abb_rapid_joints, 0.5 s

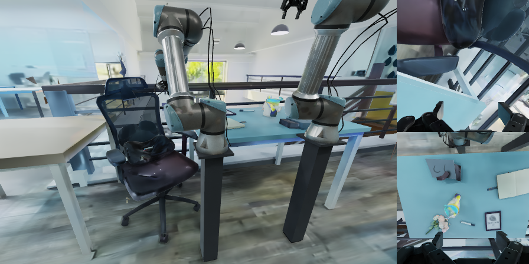R joints 74 -104 54 -57 -87 -15, 350 -262 664, 29 -3 -96, 2 100 -3, 87. L joints 99 -64 80 44 107 242, 590 458 183, 52 -22 -82, 75 58 32, 88. Camera -661 506 350, 92 -18 -34, -19 -98 0
T_ROB_R: MoveAbsJ [73.5,-104.1,54.4,-56.8,-87.1,-15.4], vmax, fine, tool0;
T_ROB_R: g_MoveTo 86.9;
T_ROB_L: MoveAbsJ [99.0,-63.9,79.7,43.9,107.5,241.6], vmax, fine, tool0;
T_ROB_L: g_MoveTo 87.6;

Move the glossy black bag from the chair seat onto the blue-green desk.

T_ROB_R: g_MoveTo 87.6;
T_ROB_L: MoveAbsJ [100.7,-41.5,60.7,47.2,107.1,244.0], vmax, fine, tool0;
